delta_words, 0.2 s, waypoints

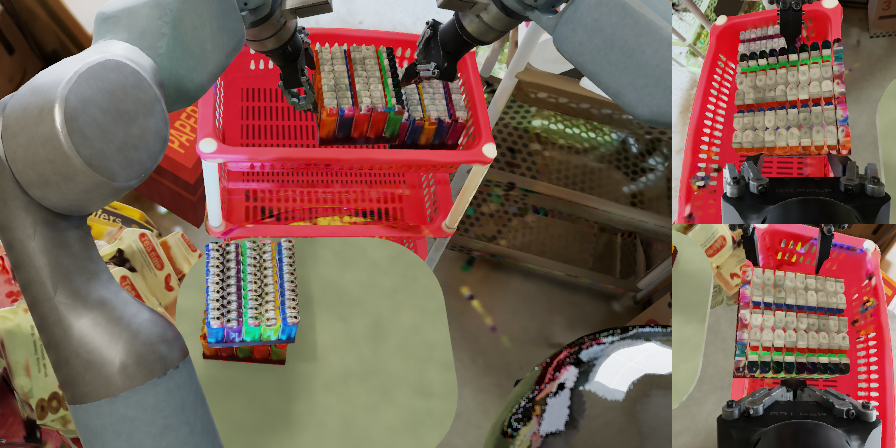R 185 764 686, -35 92 18, -10 -23 97, 0. L 52 769 668, 36 89 26, 11 24 -96, 70. Camera 1500, 9 86 49, 99 -11 0

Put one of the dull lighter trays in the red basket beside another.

R left 26 up 3 away 25 tipaway 1 tipleft 1 L right 12 up 7 away 35 cw 3 tipright 2 close 1
